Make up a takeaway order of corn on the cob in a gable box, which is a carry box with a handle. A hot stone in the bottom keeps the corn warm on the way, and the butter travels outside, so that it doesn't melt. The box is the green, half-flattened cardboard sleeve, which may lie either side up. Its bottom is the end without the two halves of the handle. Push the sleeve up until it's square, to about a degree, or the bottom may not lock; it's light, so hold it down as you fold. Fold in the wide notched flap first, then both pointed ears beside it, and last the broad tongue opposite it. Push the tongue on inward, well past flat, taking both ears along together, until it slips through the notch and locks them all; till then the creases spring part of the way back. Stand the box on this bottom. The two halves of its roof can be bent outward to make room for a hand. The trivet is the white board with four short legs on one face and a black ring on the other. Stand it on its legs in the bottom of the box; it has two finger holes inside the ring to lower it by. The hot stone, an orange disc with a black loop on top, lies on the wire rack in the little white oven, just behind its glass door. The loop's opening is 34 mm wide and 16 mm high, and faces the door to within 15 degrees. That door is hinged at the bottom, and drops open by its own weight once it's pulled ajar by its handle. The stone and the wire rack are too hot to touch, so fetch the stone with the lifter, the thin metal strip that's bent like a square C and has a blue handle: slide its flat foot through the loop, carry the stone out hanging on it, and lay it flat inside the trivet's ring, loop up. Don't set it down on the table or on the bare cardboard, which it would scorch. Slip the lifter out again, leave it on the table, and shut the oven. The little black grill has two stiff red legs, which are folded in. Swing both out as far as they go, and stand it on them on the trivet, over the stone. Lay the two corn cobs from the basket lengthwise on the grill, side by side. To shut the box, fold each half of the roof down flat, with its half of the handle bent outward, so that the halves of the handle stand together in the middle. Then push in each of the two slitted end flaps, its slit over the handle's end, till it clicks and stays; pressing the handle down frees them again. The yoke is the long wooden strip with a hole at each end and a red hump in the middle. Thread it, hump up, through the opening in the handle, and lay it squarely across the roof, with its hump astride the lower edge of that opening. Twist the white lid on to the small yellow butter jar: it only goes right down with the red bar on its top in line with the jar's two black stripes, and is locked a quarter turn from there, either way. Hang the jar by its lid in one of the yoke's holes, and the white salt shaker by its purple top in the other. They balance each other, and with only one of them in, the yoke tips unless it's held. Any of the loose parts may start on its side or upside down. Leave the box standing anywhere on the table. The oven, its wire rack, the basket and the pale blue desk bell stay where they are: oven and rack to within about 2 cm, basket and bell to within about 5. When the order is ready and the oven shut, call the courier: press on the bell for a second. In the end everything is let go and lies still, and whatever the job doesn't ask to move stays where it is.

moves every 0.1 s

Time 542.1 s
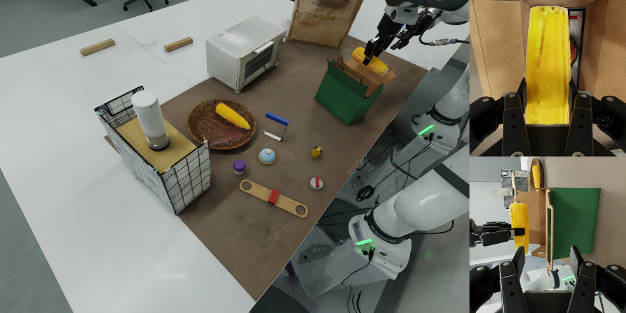C555 R683621494422534448529594519056e812559445 L640624456501600499416500445044e642551336

L499542503504502501490
L499550501503501501490
L499538499
L498534499
L498529500503501502490
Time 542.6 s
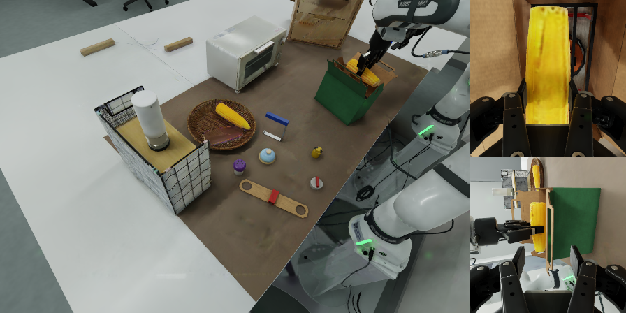C555 R683621494422534448529594519056e812559446 L641638456501600500416501446044e641552337

L498528500503501502490
L497524500502501502490
L497521500
L496518501502500502490
L496517502502500502490
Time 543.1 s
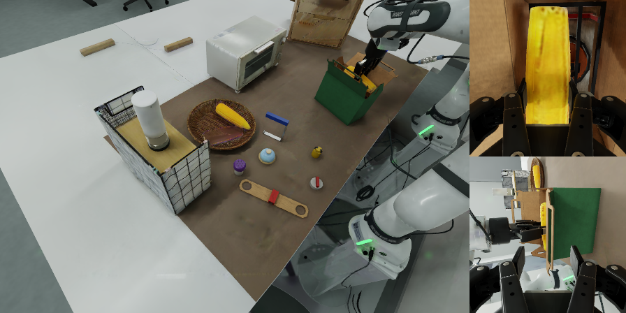C555 R683621494422534448529594519056e812559446 L641645455502600500416502446044e641552338

L496516502503500503490
L497513502503501503490
L497513501502501503490
L497513501502501503490
L497513502502501503490
